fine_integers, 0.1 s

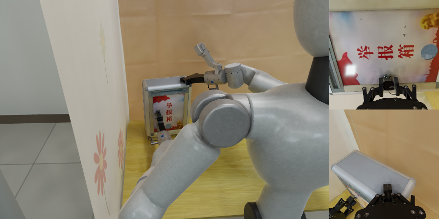R 564 234 296, 62 69 -36, 74 -67 0, 0. L 493 349 141, 99 16 0, 0 -2 -100, 21. Camera -440 351 804, 83 -3 -55, -4 -100 0
56359,23423,29613,-20708,-9181,-14217,0,49333,34882,14134,-12965,10765,-11030,2092

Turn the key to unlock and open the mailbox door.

56267,23221,28613,-20894,-9218,-14054,0,49338,34875,14241,-12693,11020,-10689,1735
